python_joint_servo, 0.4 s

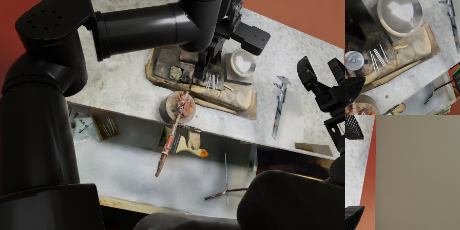R joints 3 -17 -32 -146 -22 68 29, 482 -329 236, 93 26 -27, 26 -96 -2, 105. L joints -67 17 -71 -90 2 39 -78, 430 -89 79, -21 -42 -88, -90 44 0, 62. Camera 112 236 722, 23 -34 -91, 13 -92 37
right.servo_j([0.053, -0.296, -0.566, -2.544, -0.386, 1.186, 0.507])
right.gripper.move(0.105)
left.servo_j([-1.168, 0.302, -1.242, -1.562, 0.028, 0.681, -1.365])
left.gripper.move(0.062)

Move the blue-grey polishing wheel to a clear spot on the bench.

left.servo_j([-1.169, 0.310, -1.279, -1.549, 0.059, 0.659, -1.324])
left.gripper.move(0.061)
